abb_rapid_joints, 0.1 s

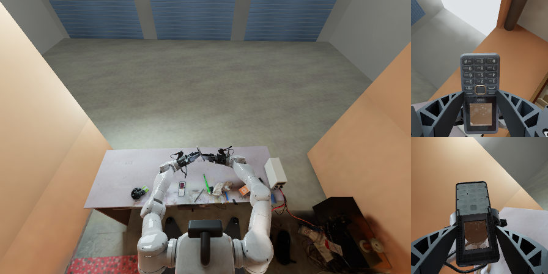R joints -22 -66 -6 -38 111 17 69, 569 5 243, 16 98 11, 69 -3 -72, 52. L joints 45 -72 -56 -41 -70 20 -70, 585 38 262, 32 -89 34, -77 -3 64, 51. Camera -43 8 1246, 62 -1 -78, 0 -100 1
T_ROB_R: MoveAbsJ [-21.5,-65.6,-5.5,-38.3,111.2,16.9,68.7], vmax, fine, tool0;
T_ROB_R: g_MoveTo 51.7;
T_ROB_L: MoveAbsJ [45.4,-71.6,-56.3,-41.0,-69.7,19.9,-70.0], vmax, fine, tool0;
T_ROB_L: g_MoveTo 50.6;

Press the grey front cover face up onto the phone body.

T_ROB_R: MoveAbsJ [-21.6,-65.5,-5.5,-38.3,111.2,16.8,68.8], vmax, fine, tool0;
T_ROB_R: g_MoveTo 10.7;
T_ROB_L: MoveAbsJ [45.6,-71.6,-56.3,-41.3,-69.7,19.8,-69.8], vmax, fine, tool0;
T_ROB_L: g_MoveTo 9.5;
